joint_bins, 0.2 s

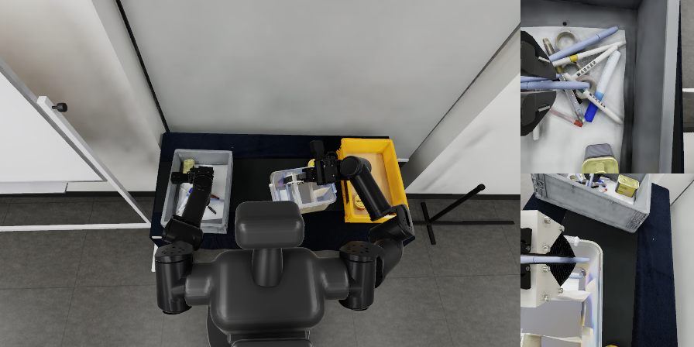R joints -39 -41 37 -84 -96 68 -23, 515 -127 173, 26 45 -85, 24 -89 -40, 9. L joints -35 10 -24 -44 103 -11 73, 495 285 62, 1 17 -99, 100 -2 0, 17. Camera -124 36 1492, 46 -3 -89, -2 -100 2

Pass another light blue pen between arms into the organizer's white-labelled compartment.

128 128 128 128 129 127 128 0 126 127 128 134 129 129 124 56
